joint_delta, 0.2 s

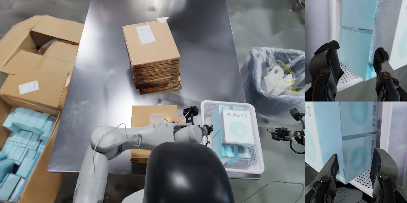R joints 0 -11 -5 -50 47 -27 75, 433 -543 228, 43 59 -68, -4 -74 -67, 49. L joints 2 -91 3 -82 -77 46 19, 432 -219 233, 42 -54 -73, 6 -79 61, 48. Camera 56 55 1225, 47 0 -89, 3 -100 2

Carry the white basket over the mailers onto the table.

R494503495508502503503499 L505499508501505503497499
